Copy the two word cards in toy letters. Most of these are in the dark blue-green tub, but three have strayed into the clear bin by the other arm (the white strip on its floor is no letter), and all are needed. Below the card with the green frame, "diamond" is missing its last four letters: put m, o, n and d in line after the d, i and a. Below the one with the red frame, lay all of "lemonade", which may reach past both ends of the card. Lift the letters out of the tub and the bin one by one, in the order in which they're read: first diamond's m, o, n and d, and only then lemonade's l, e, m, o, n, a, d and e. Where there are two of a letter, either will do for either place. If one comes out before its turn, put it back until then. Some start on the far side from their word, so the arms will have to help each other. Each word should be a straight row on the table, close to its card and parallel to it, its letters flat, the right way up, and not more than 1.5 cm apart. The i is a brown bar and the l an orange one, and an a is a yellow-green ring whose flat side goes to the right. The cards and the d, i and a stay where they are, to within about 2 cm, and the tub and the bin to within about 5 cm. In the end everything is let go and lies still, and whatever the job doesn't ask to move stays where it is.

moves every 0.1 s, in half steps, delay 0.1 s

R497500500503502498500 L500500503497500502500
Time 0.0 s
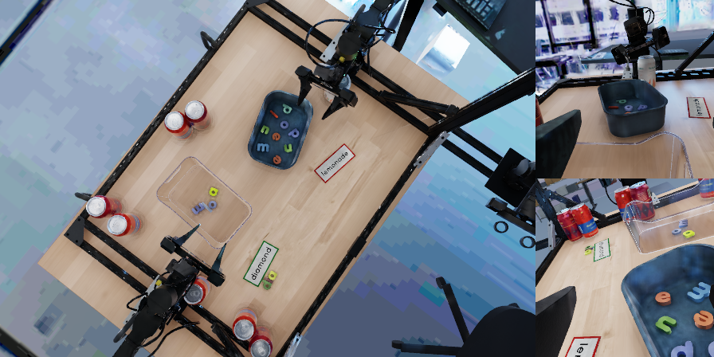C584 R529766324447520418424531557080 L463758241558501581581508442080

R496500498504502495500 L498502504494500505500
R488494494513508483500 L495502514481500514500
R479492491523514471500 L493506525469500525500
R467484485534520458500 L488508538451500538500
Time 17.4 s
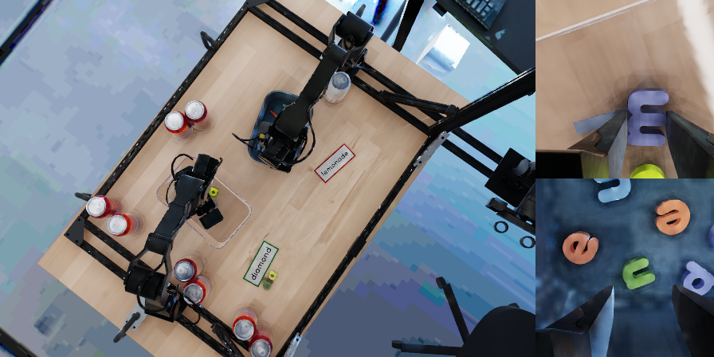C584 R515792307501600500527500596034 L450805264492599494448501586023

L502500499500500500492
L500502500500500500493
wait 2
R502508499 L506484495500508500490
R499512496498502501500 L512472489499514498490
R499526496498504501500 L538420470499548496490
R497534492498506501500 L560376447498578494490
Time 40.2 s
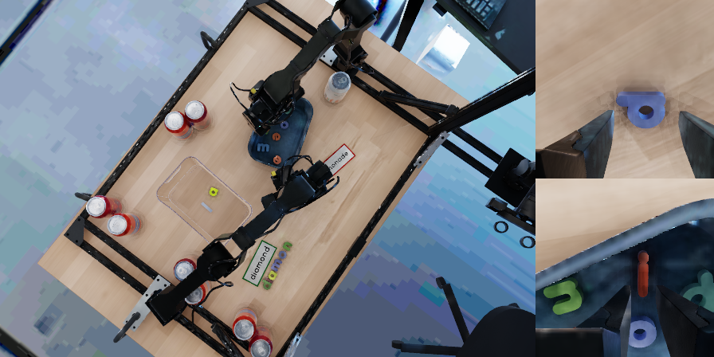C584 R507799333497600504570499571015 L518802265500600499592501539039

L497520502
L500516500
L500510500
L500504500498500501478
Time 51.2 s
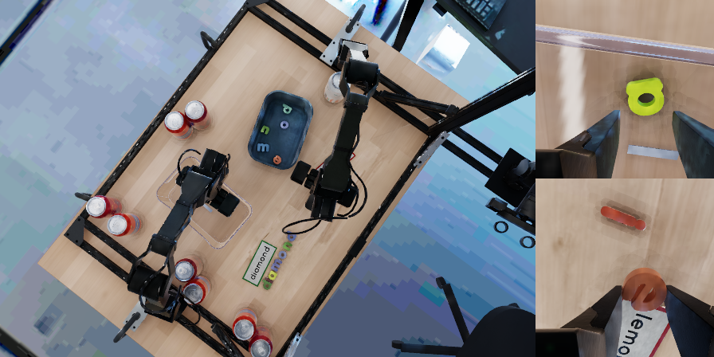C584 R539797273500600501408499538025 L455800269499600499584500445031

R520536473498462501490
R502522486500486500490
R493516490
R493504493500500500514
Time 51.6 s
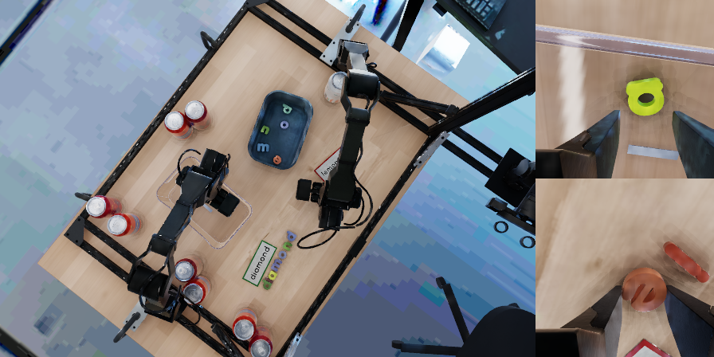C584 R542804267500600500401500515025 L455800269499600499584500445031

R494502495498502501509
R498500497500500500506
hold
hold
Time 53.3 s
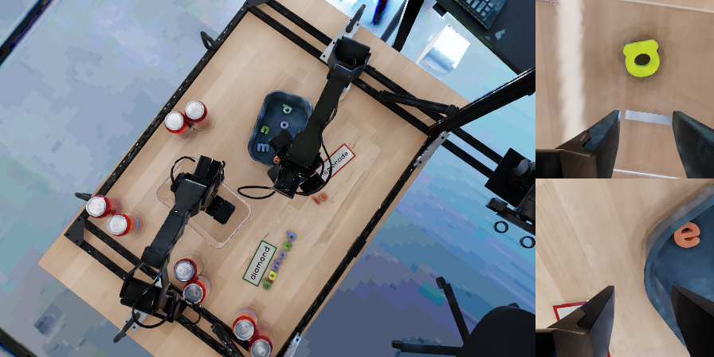C584 R518783289498600501443498582033 L453796264499600499584500445031

R407570580497590502500
R437562553496560501500
R462552533497536500500
R485530511498514501500
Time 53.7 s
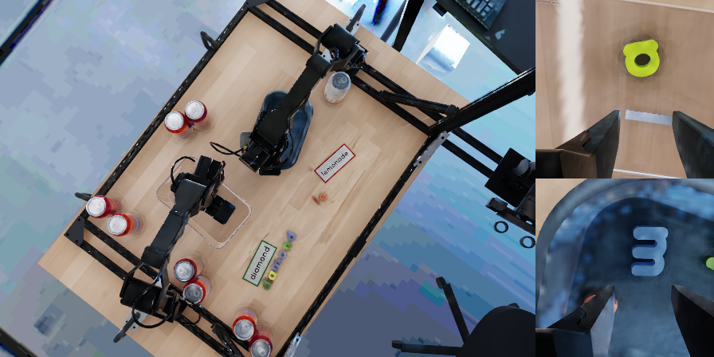C584 R500796305496600502503498600033 L453796264499600499584500445031

R495516504
R500506500
hold
hold
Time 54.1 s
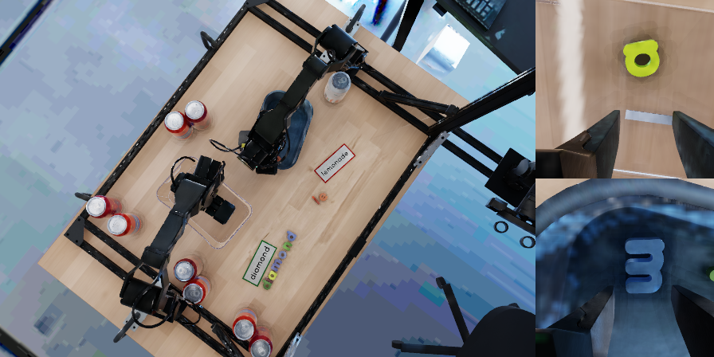C584 R499800306496600501507499600033 L453796264499600499584500445031

hold
R498504501
R497508502498500501500
R497516502
R500520503
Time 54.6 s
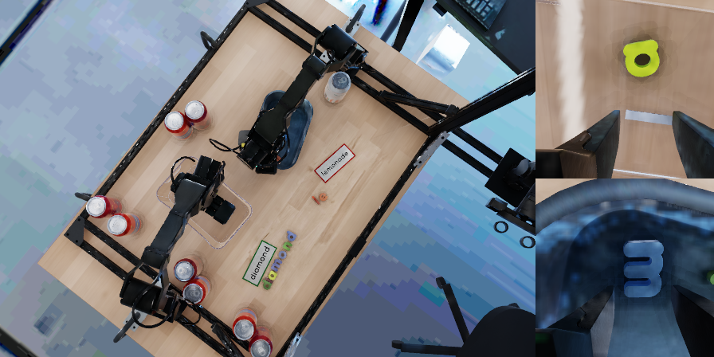C584 R499801307495600501507499600033 L453796264499600499584500445031

R500516500
R500510500
R500504500499500498483
R500502500499502498483
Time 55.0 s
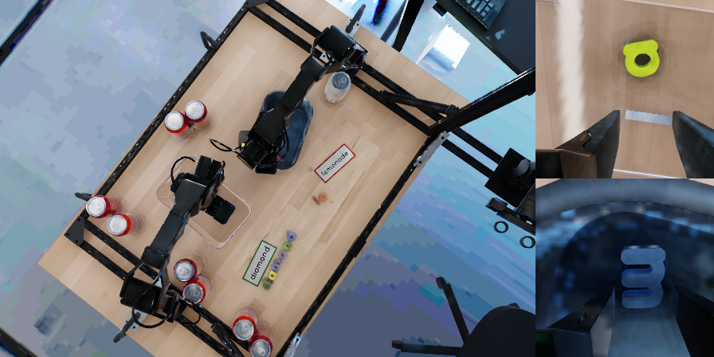C584 R499803307495600501507500600030 L453796264499600499584500445031

R500500500500500500489
R500500500500500500494
R500500500500500500494
R500500500500500500494
R500500500500500500504
R508484494500498500500 L502504506
R516466491500494500500 L507508513
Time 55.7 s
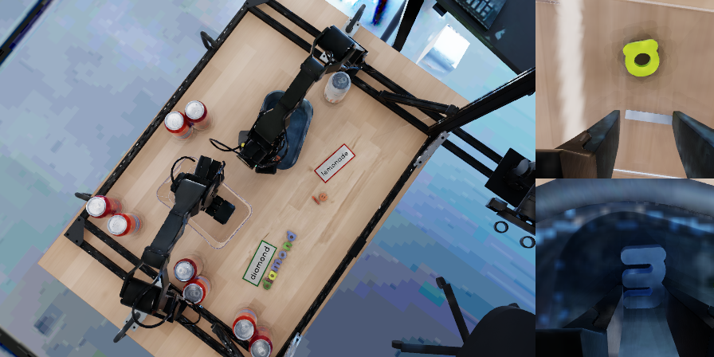C584 R499803307495600500507500600023 L453796264499600499584500445031

R551424471500478500500 L512514523497500500500
R583390455500464500500 L516520533
R615410434500452500500 L512516523
R631446425500446500500 L504508509
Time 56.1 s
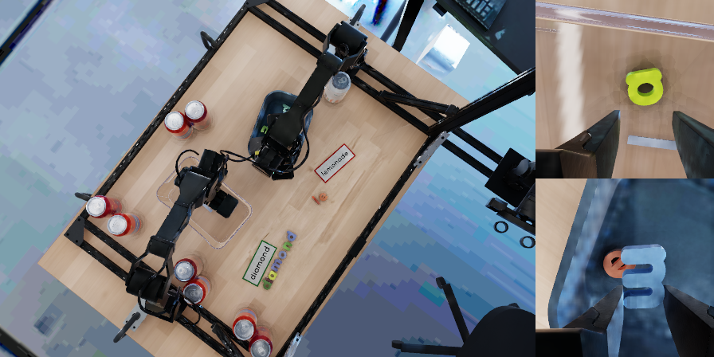C584 R510788300496600500489500599023 L455799269499600498583500445031

R636494419500442500500
R636518419500442500500
R624556425501446502500
R614580430498450501500
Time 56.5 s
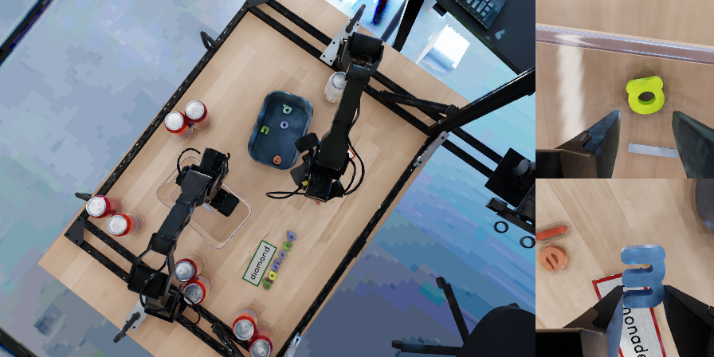C584 R534786286496600499456500590023 L455800269499600498583500445031

R576584452500468500500
R543576471500482500500
R515546489500494500514
R506524498501498502509
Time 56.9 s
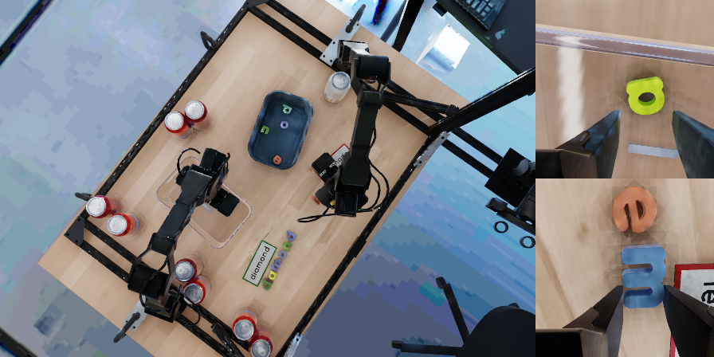C584 R550802275497600497434500576024 L455800269499600498583500445031

R499506498500500500505
hold
hold
hold
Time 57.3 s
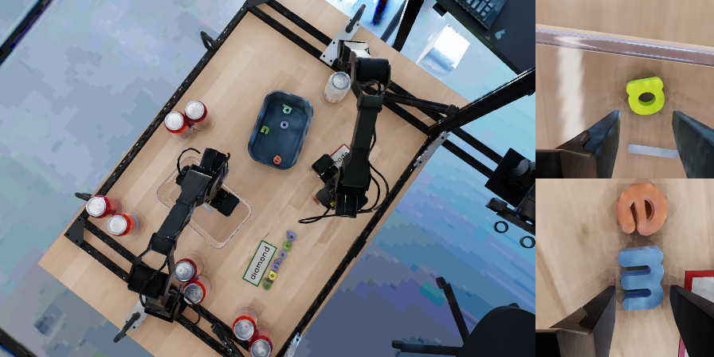C584 R550804275496600497434500575032 L455800269499600498583500445031

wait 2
R500486500
R500474500
R493424510
R486384522
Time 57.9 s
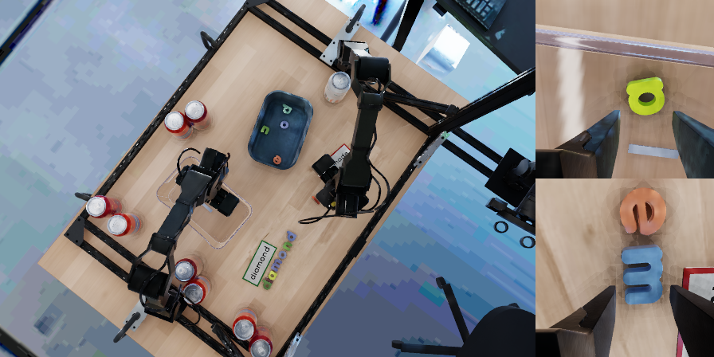C584 R550800275497600497434500575032 L455800269499600498583500445031

R459380557500498500500
R438400585503498500500
R418446609504498499500
R410482622
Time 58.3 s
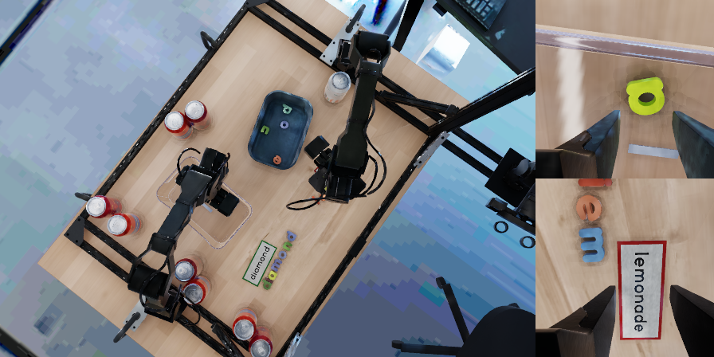C584 R541779287497600498434500575032 L455800269499600498583500445031

R405524625503496498500
R403544622502496499500
R410570614504498499500
R417586604504498499500
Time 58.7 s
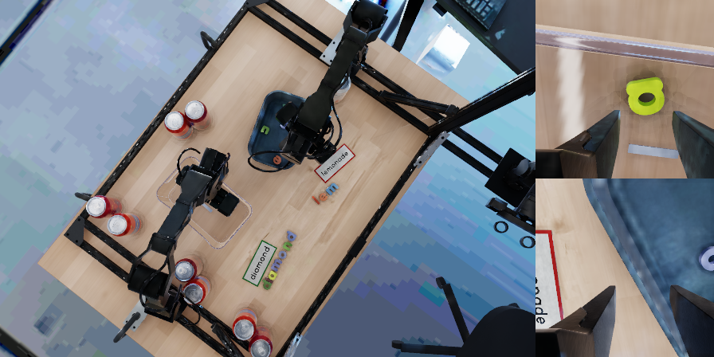C584 R522783311500600499432500573032 L455800269499600498583500445031

R446582571
R466568545
R487540517
R496520505
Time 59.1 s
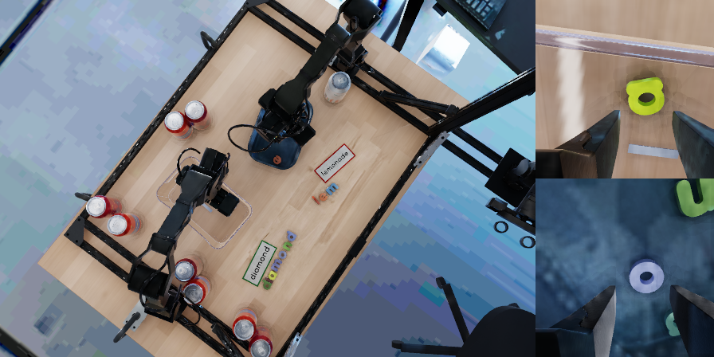C584 R512798324500600500432500573032 L455800269499600498583500445031

R500506497
hold
hold
hold
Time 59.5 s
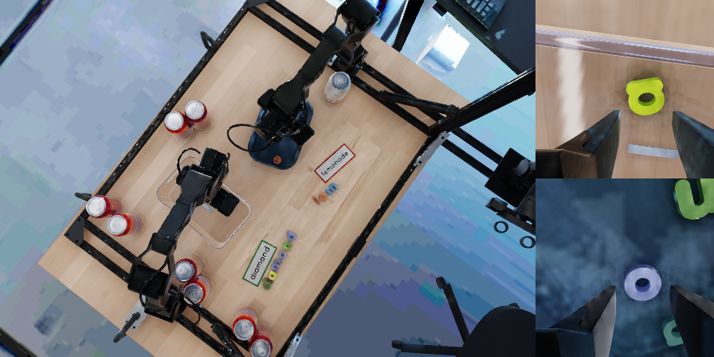C584 R512799324500600500431500572032 L455800269499600498583500445031

R502506503
R502512506
R502518506
R501522502
R500516500
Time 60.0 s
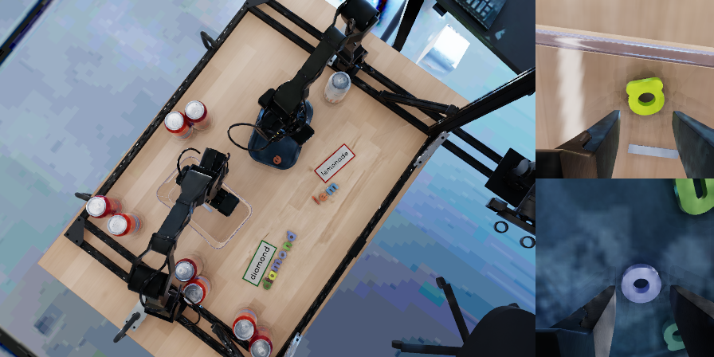C584 R512801325500600500431500573032 L455800269499600498583500445031

R499508498
R500502500500498500483
R500502500500498500483
R501500502500498500490
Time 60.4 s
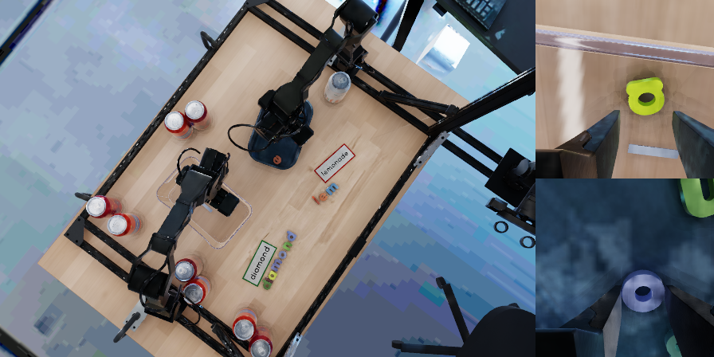C584 R512804325500600500431500573026 L455800269499600498583500445031

R501500502500500500492
R500500500500500500492
R501500502500500500492
R501486502
R500470500
R512424489
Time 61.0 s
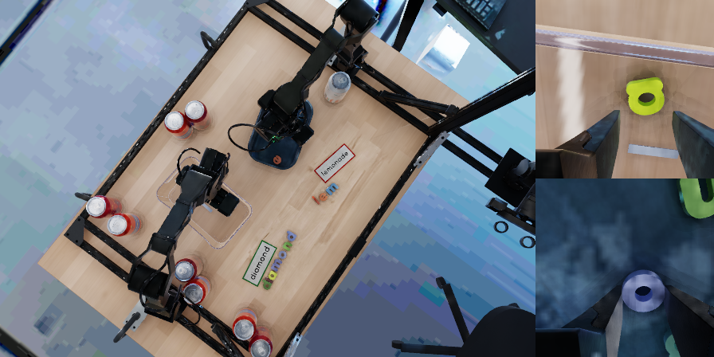C584 R512802325500600500431500572024 L455800269499600498583500445031

R525388480
R554400449499502498490
R580428423
R599470399499502498490
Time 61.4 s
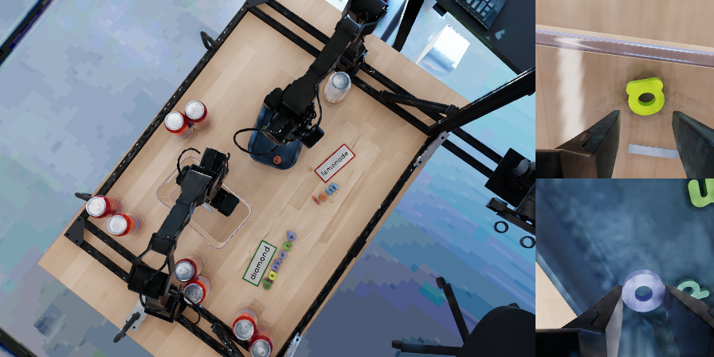C584 R519784318500600500431500572024 L455800269499600498583500445031

R606496391
R608532387499504498490
R610552386
R600572396
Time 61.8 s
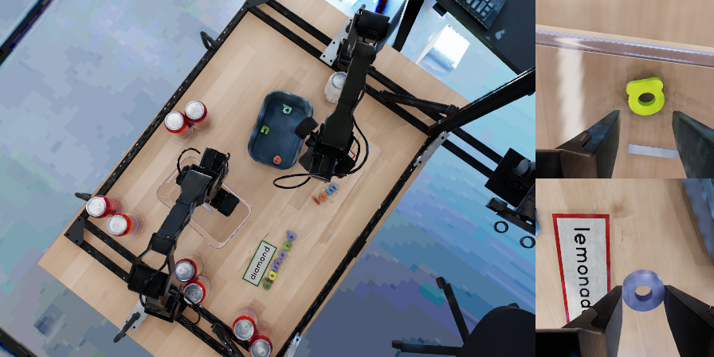C584 R540786296500600501432499573024 L455800269499600498583500445031

R588582407499502498490
R556572437
R533556464
R511532487500502500514
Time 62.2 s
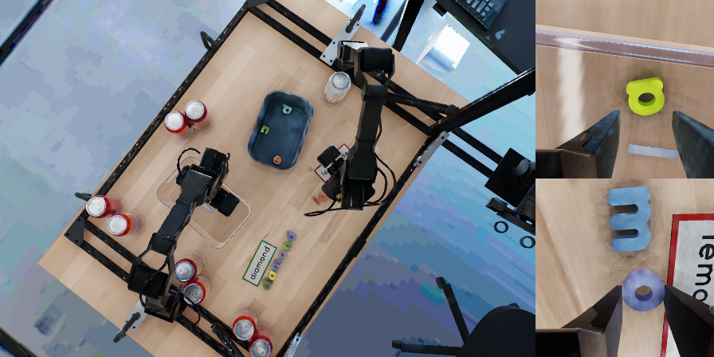C584 R555800281500600501433500574024 L455800269499600498583500445031

R504516495500502500509
R500506500498500501506
R500502500
hold
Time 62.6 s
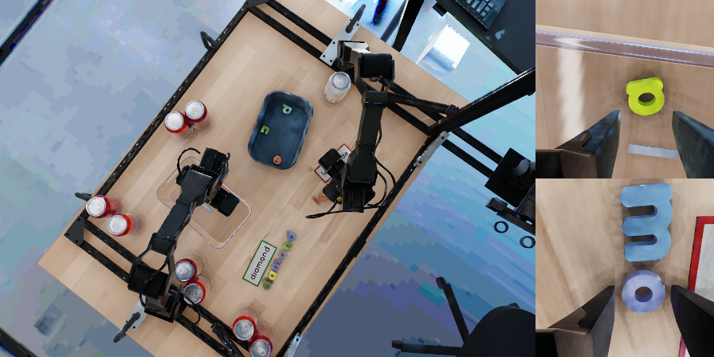C584 R556805280500600501433500575033 L455800269499600498583500445031

hold
hold
R500482500
R501466502
R485422511500510500500
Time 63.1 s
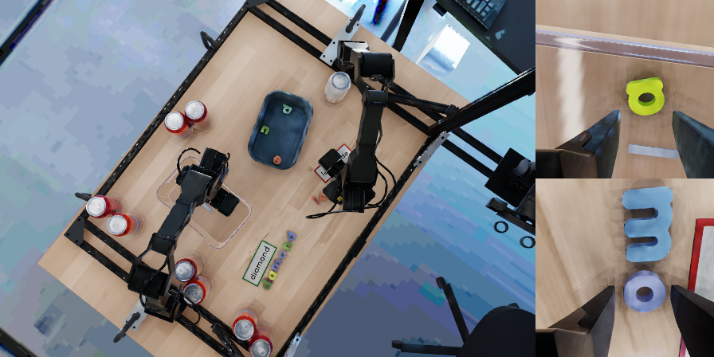C584 R556803280500600500433500575033 L455800269499600498583500445031

R470386524501518502500
R431404548501540504500
R400442570502558506500
R378480583503572508500
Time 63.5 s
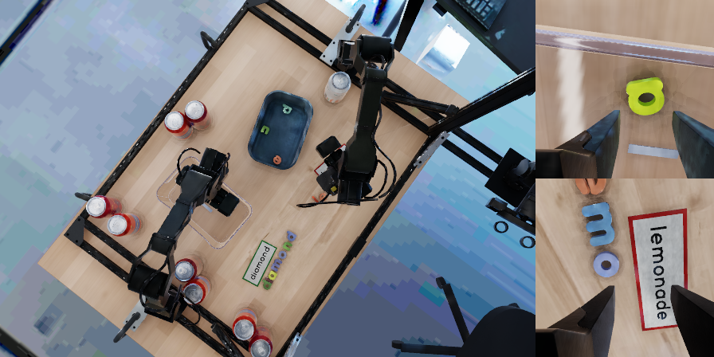C584 R548785286498600501448498585033 L455800269499600498583500445031

R372492593501576509500
R369510595500576510500
R366520592497576512500
R373544587497574512500
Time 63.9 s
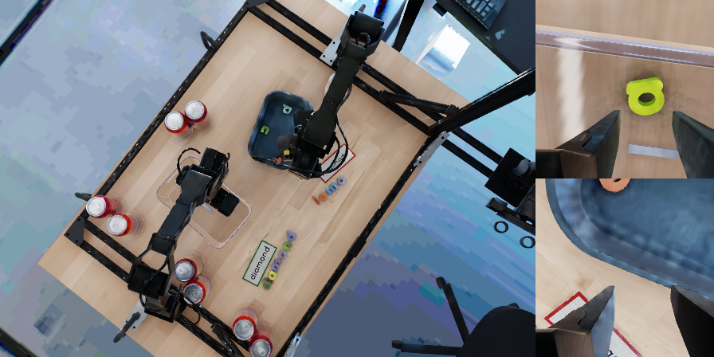C584 R522784305493600505498495600033 L455800269499600498583500445031

R378562583495572511500
R411564562496552508500
R439556542497534507500
R473534517500514503500
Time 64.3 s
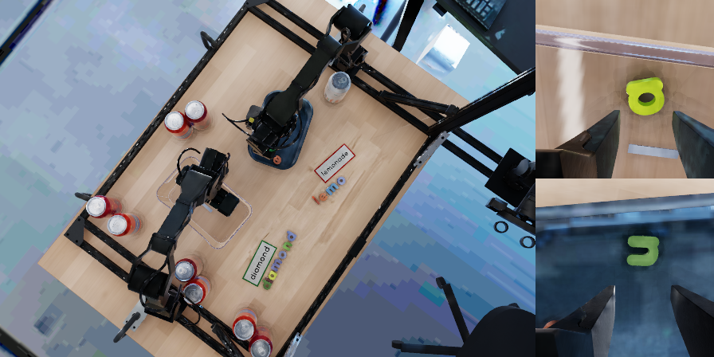C584 R502796319488599507540499591033 L455800269499600498583500445031

R492518506
R499506498
hold
hold
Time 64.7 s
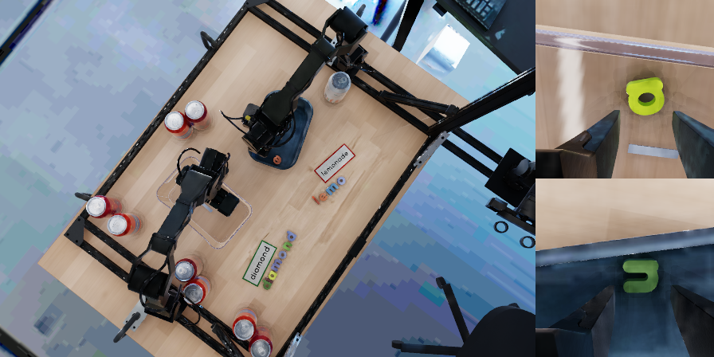C584 R500799321487599507544499590033 L455800269499600498583500445031

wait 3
R500508500498502501500
R500518500498504501500
R501520502
R501516502
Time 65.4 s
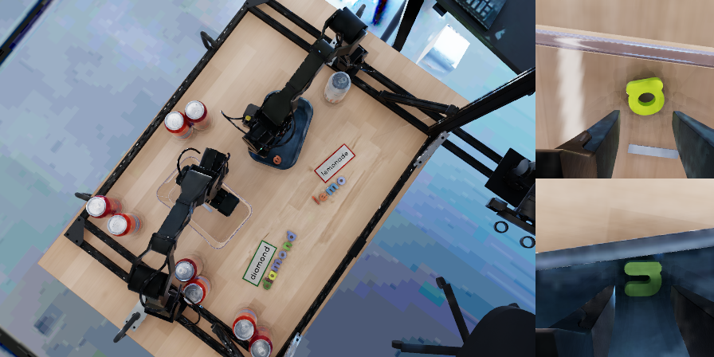C584 R500801320487599507545500589033 L455800269499600498583500445031

R501510502
R501508502
R500506500501500502482
R500502500501500502482
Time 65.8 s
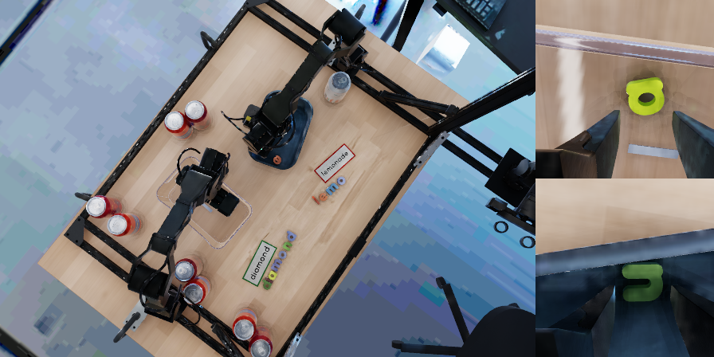C584 R500803321487599507545500589030 L455800269499600498583500445031

R500502503500500500488
R501502502500500500492
R501500502502500499492
R503502500502500499492
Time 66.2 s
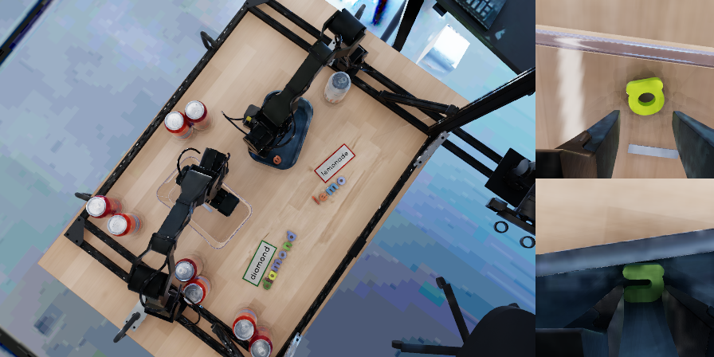C584 R500803320486599507545500589023 L455800269499600498583500445031

hold
hold
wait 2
R508486497500496500490
R517470493499492498490
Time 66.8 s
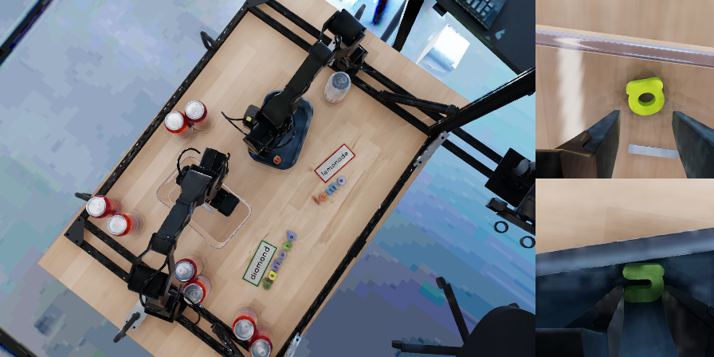C584 R500803320486599507545500589023 L455800269499600498583500445031

R552428477500474497490
R582396460500458497490
R613410441499442498490
R627440433499434498490
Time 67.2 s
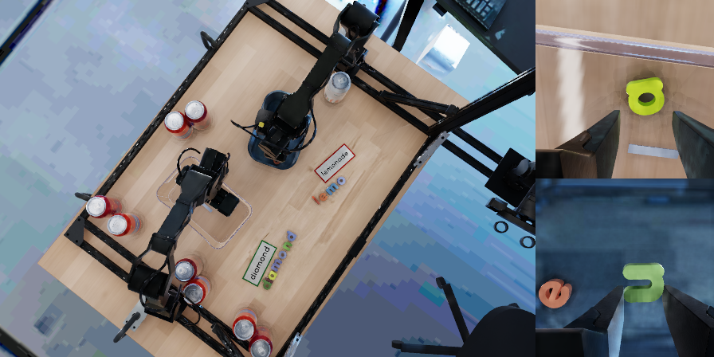C584 R512789314487599504526499597023 L455800269499600498583500445031

R634478430499430498490
R636498429500428500490
R634532430498430501490 L502510499501502502500
R635552427498430501490 L503520500
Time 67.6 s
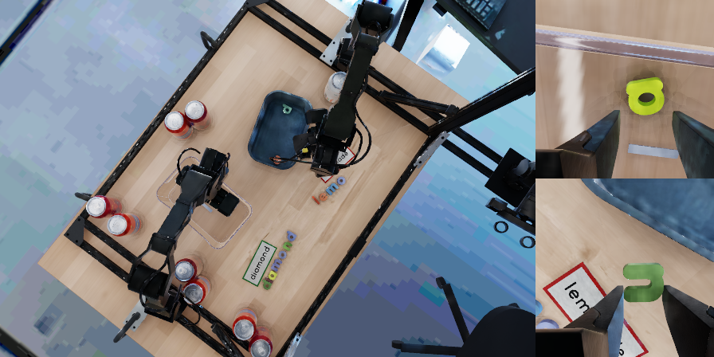C584 R537785300488599497478500597023 L455800269499600498583500445031

R624568435500436503490 L502522499
R613574441498442504490 L500518500
R572562460498462504490 L500512500
R541550475500478503490 L500506500
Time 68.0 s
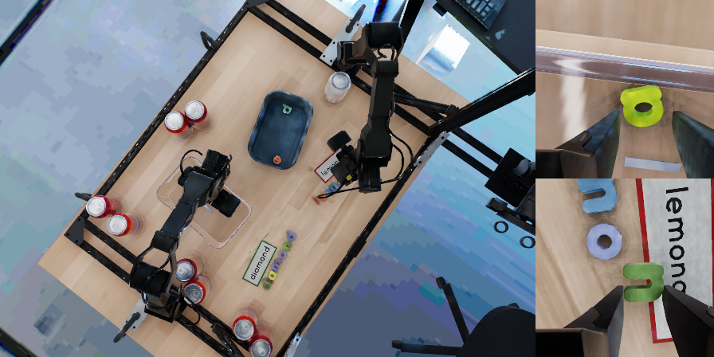C584 R560799288489599491439500580023 L456804269499600498583500444031

R513528491500492503514 L499504498500500500485
R505516496500498500509 L498502501500500500484
R500504500500500500506 L500502500500500500490
L500500500500500500493
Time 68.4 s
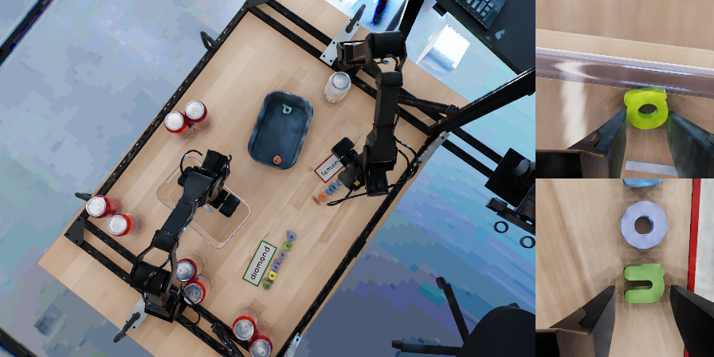C584 R564804286488599490435500576032 L456804269499600499583500444023

L500500500500500500493
L500500500500500500493
R509480509505500494500 L498488501
R517464517512500486500 L498476501
R524452520513500481500 L507428500
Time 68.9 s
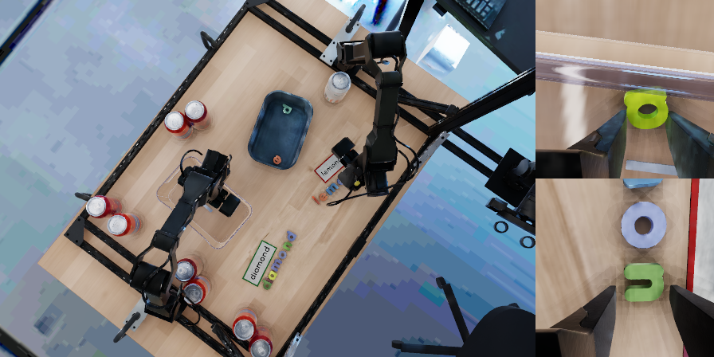C584 R564802287490599492435499576032 L456803269499600499583500444023

R524454522514498482500 L513390498
R514470512507498490500 L545376494500494500490
R505490504 L572384490500490500490
L606426490502486499490
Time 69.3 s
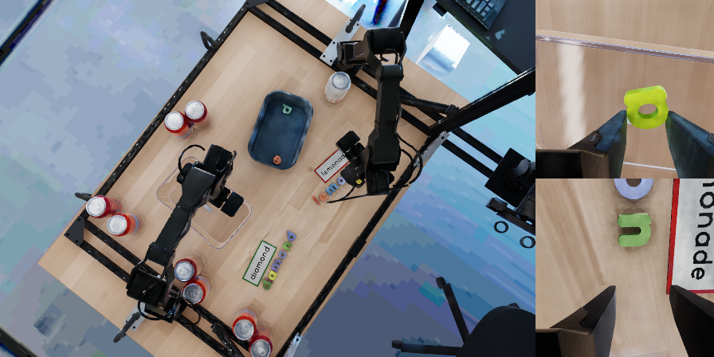C584 R568795291500600501435499576032 L462783269498600498584500446023

L624464487502484499504
L637506485499484498500
L640520485499484498490
L637556488499482498490
